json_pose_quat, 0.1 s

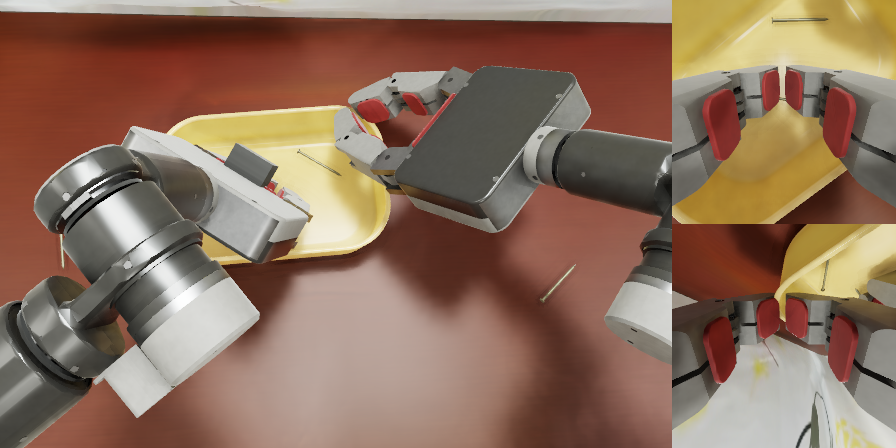R 633 53 58, 47 52 -71, -74 67 0, 9. L 557 144 12, 28 -20 -94, -60 -80 -1, 16. Camera 313 112 769, 27 -5 -96, -6 -100 3
{"right": {"position": [0.633, 0.053, 0.058], "rotation": [0.347, -0.375, 0.846, 0.153], "gripper": 0.009}, "left": {"position": [0.557, 0.144, 0.012], "rotation": [0.049, 0.933, -0.313, 0.169], "gripper": 0.016}}

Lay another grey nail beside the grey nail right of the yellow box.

{"left": {"position": [0.557, 0.146, 0.012], "rotation": [0.059, 0.916, -0.357, 0.171], "gripper": 0.017}}
